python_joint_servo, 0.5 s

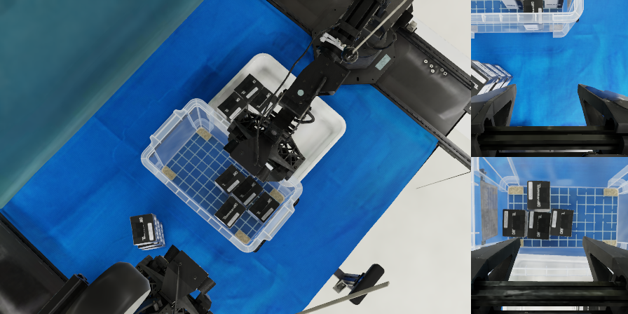R joints 5 -3 11 -3 53 5, -29 -30 219, 2 48 -88, 100 2 3, 69. L joints -29 -35 30 15 70 -32, -86 213 269, 0 -49 -87, -100 -1 0, 69. Camera -134 134 1230, 13 -15 -98, -75 -66 0
right.servo_j([0.095, -0.058, 0.196, -0.058, 0.932, 0.081])
right.gripper.move(0.069)
left.servo_j([-0.514, -0.618, 0.529, 0.261, 1.214, -0.565])
left.gripper.move(0.069)

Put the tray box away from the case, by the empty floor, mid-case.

right.servo_j([0.087, -0.249, 0.420, -0.128, 0.911, 0.135])
right.gripper.move(0.070)
left.gripper.move(0.070)
